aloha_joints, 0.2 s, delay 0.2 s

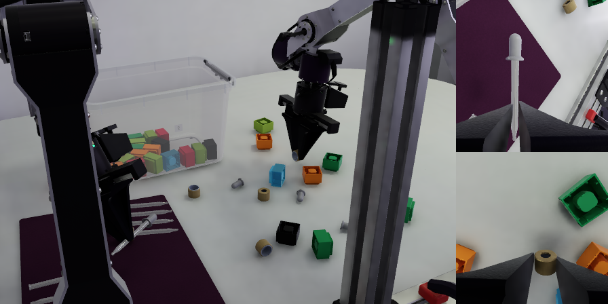R joints 8 128 94 -55 -8 97, 414 -212 34, -1 14 -99, -100 -1 1, 20. L joints -8 110 73 -75 20 49, 245 195 82, -40 -28 -87, -70 -52 49, 5. Camera -355 355 518, 79 -42 -46, -47 -88 0
[-0.135, 1.928, 1.278, -1.301, 0.345, 0.847, 0.06, 0.131, 2.228, 1.637, -0.962, -0.141, 1.688, 0.23]

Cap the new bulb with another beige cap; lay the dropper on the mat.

[-0.135, 1.928, 1.278, -1.301, 0.345, 0.847, 0.00, 0.144, 2.129, 1.591, -0.952, -0.172, 1.647, 0.00]
